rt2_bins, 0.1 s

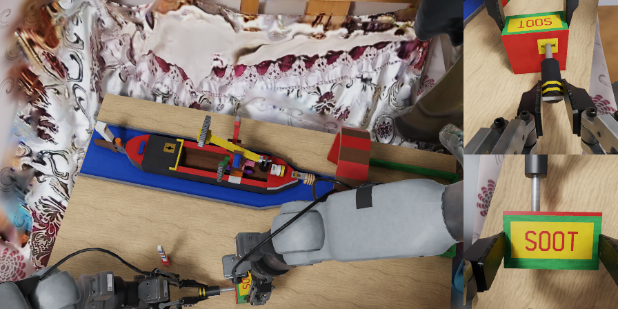R 317 38 188, -4 25 -97, 99 16 0, 76. L 290 121 181, 13 -86 -50, -99 -15 0, 19. Camera 106 59 1290, 40 1 -92, 3 -100 0

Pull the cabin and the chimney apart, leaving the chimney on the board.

0 128 128 128 128 128 128 166 127 130 128 128 128 128 255
